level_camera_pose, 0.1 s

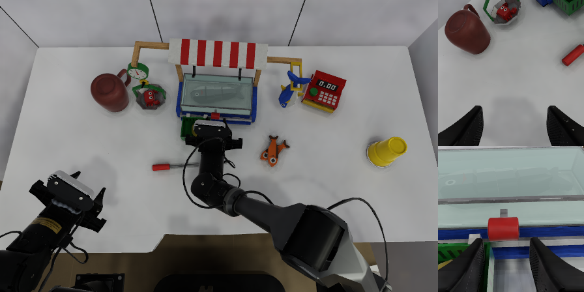R -7 706 298, 6 42 91, 100 2 -7, 38. L -274 589 106, 9 71 70, 78 38 -49, 54. Camera 757, 0 95 31, 100 0 0
R498677325506542591600502493038 L431647276509571570578538451054

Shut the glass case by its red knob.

R498671323506537593600501493038 L431647276509571570578538451053
